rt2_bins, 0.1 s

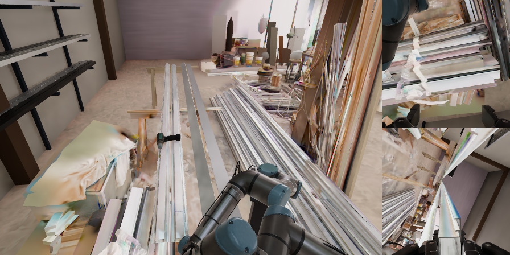R 295 55 935, 20 -98 4, 37 11 92, 28. L 372 442 1188, 51 -1 -86, 0 100 -2, 88. Camera 255 727 1855, 19 -85 -49, -98 -21 0

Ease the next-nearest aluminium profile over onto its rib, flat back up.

0 128 128 127 130 123 128 255 128 128 128 128 128 128 0
